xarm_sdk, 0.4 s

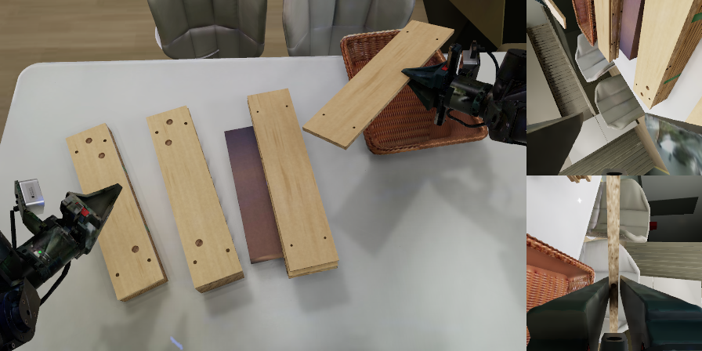R 564 -348 203, 77 55 -32, 31 12 94, 8. L 420 202 231, 67 -64 -39, -3 50 -87, 66. Camera 173 13 800, 38 -8 -92, -21 -98 0
right.set_servo_cartesian([564.2, -348.3, 203.2, 109.0, -4.8, 123.9])
right.set_gripper_position(83)
left.set_servo_cartesian([420.3, 202.1, 231.2, -114.1, 18.0, -141.5])
left.set_gripper_position(668)

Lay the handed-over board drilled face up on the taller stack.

right.set_servo_cartesian([553.7, -294.9, 217.5, 116.1, -4.3, 117.2])
right.set_gripper_position(0)
left.set_servo_cartesian([420.3, 202.2, 231.2, -114.1, 18.0, -141.5])
left.set_gripper_position(671)
